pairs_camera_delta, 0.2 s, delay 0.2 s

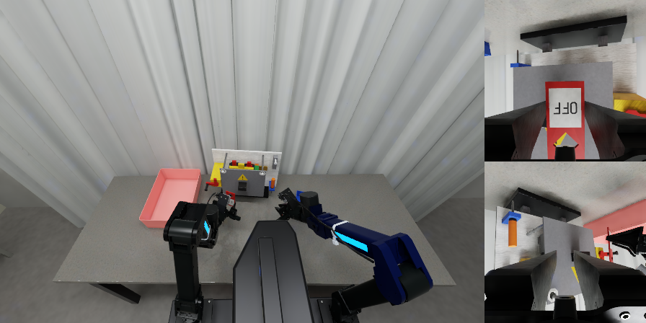R 159 200 876, -53 -1 85, -78 39 -48, 21. L -57 196 958, 40 -39 83, -91 -30 29, 46. Camera 996, -1 -70 -72

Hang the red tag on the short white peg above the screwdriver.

R: position x=-57 y=-12 z=+13 rotation rx=+1.4 ry=-11.4 rz=+0.2 grip=-1 | L: position x=+62 y=+3 z=-10 rotation rx=-3.0 ry=+6.1 rz=+8.0 grip=-6
